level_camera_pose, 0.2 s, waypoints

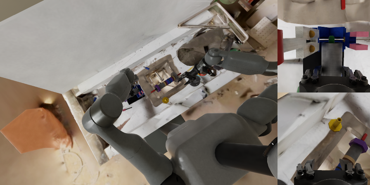R 355 959 259, -35 88 -32, -92 -25 30, 64. L -64 960 168, 5 99 -16, 48 -16 -86, 48. Camera 1069, 0 98 18, 100 0 0
R589740315465588468408475530064 L484740292505599484548484414048

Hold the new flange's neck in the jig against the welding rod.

R619742327474589462411493546064 L487740293507599485547483413037
